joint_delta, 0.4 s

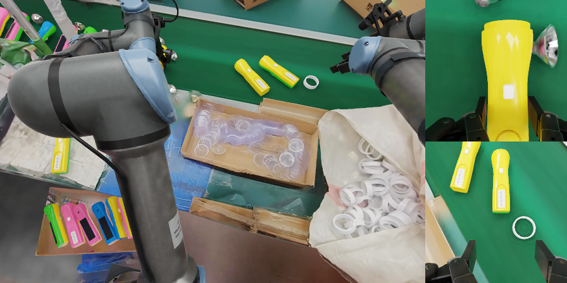R joints -85 -122 -81 -48 114 -50, 762 -214 186, 26 42 -87, 85 -53 0, 64. L joints -68 -138 -73 -49 87 15, 790 413 11, 17 1 -98, 10 -100 0, 46. Camera 147 68 768, 42 8 -90, 20 -98 1

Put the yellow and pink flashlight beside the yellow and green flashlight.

R500500499501500500501 L500517507475500500460
